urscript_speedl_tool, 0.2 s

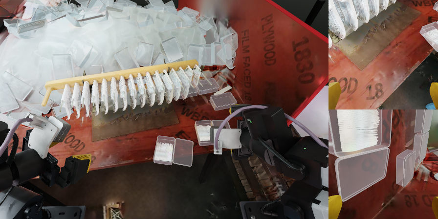R 216 484 330, -13 63 77, -9 -78 62, 94. L -220 423 226, 45 58 68, 83 0 -56, 93. Camera 554, 1 77 64, 100 -1 0

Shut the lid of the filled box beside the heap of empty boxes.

speedl(in_tool([0.002, -0.010, 0.026, 0.03, -0.02, -0.02]), a=5) # right
rq_move(1) # right
speedl(in_tool([0.000, 0.000, 0.000, 0.00, 0.00, 0.00]), a=5) # left
rq_move(1) # left
